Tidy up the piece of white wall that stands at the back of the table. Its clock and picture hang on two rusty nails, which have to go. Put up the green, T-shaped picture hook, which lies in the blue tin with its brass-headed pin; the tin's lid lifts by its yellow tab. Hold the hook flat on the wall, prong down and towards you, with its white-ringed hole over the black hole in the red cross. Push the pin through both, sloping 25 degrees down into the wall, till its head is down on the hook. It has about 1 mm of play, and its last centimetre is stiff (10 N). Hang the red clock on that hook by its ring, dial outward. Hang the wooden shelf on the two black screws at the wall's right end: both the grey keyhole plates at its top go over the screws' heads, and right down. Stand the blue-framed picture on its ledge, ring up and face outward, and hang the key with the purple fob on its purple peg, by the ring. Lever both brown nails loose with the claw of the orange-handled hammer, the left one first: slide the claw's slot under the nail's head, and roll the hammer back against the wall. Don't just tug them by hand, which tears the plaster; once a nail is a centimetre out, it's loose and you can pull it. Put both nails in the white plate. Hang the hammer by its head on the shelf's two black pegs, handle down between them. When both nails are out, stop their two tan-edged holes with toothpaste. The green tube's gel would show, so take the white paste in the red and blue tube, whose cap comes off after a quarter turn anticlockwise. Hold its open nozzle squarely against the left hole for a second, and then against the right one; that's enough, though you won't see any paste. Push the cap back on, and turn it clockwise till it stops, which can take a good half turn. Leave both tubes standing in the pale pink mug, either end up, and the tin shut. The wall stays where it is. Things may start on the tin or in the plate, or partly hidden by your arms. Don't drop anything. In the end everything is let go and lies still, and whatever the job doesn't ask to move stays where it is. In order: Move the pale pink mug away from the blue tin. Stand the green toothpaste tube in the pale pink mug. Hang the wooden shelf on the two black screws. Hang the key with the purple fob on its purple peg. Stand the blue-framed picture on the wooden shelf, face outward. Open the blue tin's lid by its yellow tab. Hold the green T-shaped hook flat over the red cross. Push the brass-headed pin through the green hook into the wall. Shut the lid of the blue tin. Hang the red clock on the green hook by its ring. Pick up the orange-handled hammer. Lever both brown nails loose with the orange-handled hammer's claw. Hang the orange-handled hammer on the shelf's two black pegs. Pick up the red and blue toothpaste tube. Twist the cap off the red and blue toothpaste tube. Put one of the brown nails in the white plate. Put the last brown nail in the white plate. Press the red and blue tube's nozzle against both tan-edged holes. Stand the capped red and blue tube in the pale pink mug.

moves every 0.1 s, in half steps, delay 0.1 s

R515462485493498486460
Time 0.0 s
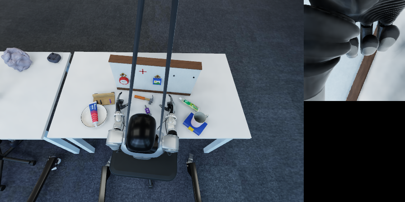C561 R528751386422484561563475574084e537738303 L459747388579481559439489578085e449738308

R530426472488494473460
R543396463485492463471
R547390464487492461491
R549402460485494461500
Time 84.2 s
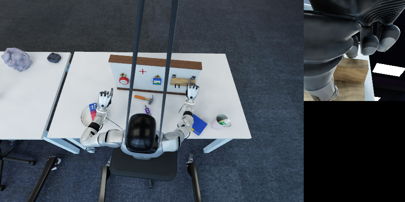C561 R568714403474507596498400506045e553715329 L440710382541517590522403508034e417714306

R496508500
R496510498
R498512500
R496510500
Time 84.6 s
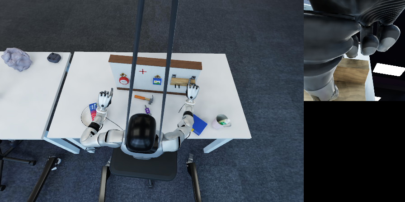C561 R568713403474507596498400506045e554715328 L440710382541517590522403508034e417714306

R498510500
R490498475
R486488451496496494500
R472480444495488488500
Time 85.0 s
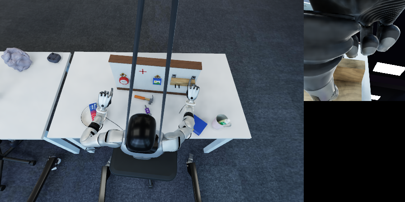C561 R570714398475510596495401509045e557715324 L440710382541517590522403508034e417714306

R456482455495480486500
R455502465488476479500
R451520468484472471500
R448530472481470467500
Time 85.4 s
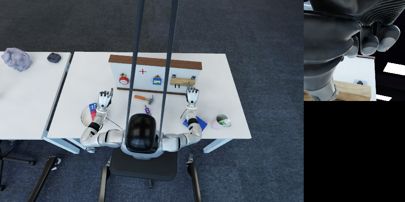C561 R563712392465517592483402512045e565713313 L440710382541517590522403508034e417714306

R446534472481470465500
R446538474479470467500
R448540474479470467500
R450542474477470468500
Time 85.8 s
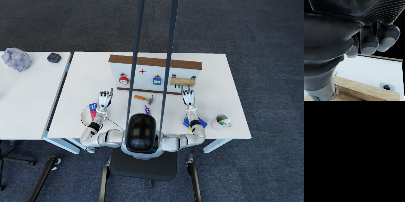C561 R554716387455534582462409516045e568709310 L440710382541517590522403508034e417714306

R450540474479470465500
R448540474479470465500
R446540474479470465500
R446542476479470465500
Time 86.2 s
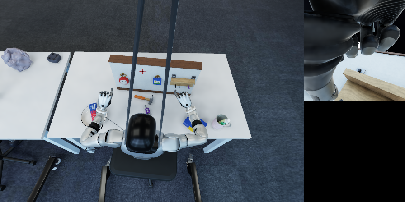C561 R546721384450551569442420517045e570706310 L440710382541517590522403508034e417714306

R448542476479470467500
R448546478479472467500
R448546478479472465500
R448548478479472465500
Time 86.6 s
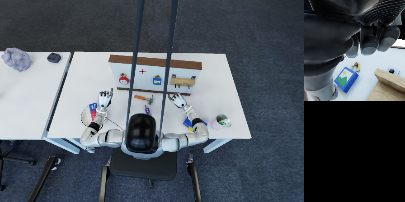C561 R536726381450567555425435512045e570703312 L440710382541517590522403508034e417714306

R448548478479472465500
R446550478479472465500
R442550480479472465500
R442552480477472466500
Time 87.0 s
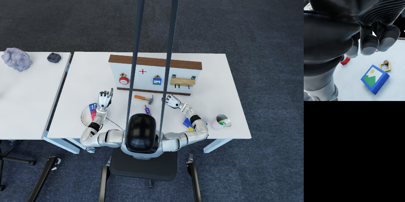C561 R526732378457581539412452503045e568702316 L440710382541517590522403508034e417714306

R444554482477472468500
R444554482477472468500
R447556484479474465500
R449556486479474463500
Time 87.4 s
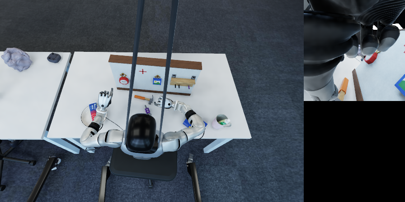C561 R515739376468592523405469490045e564701324 L440710382541517590522403508034e417714306

R449556488479474463500
R453554490481476467500
R461550491484482471500
R471542494486486475500
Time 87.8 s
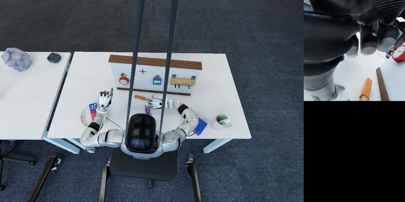C561 R505747374483598510404486476045e557701332 L440710382541517590522403508034e417714306

R476534496488488479500
R482528499491492483500
R488524499493494486500
R490520501493496490500
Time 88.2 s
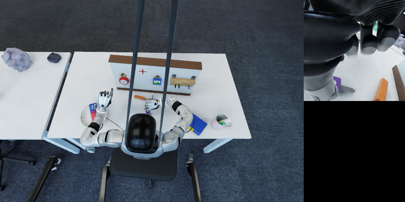C561 R500751374492600504405494470045e550701337 L440710382541517590522403508034e417714306

R490516501495496492500
R490514499495494492500
R490514499495494492500
R490514499495496492500
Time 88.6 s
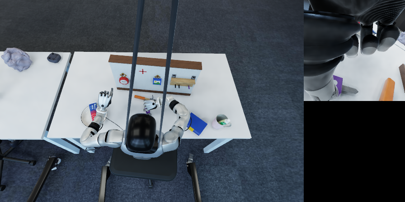C561 R498753374496600502406497466045e546702339 L440710382541517590522403508034e417714306

R494512500496498494500
R500508500
R502506500
hold
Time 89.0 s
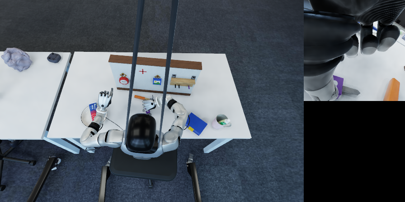C561 R497754374499600500406499465045e544702340 L440710382541517590522403508034e417714306

hold
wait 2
R500508498
R500514498
R500518498
